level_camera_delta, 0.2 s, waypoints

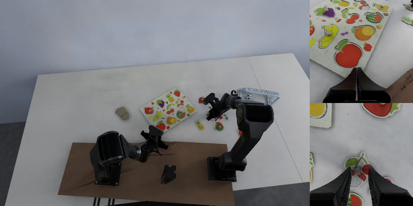R 337 953 414, -9 99 12, 76 -1 65, 26. L 17 959 289, 39 68 63, 85 0 -52, 0. Camera 976, -1 89 46, 100 1 0

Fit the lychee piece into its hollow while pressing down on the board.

R497505498500499500501 L495510494496500503500
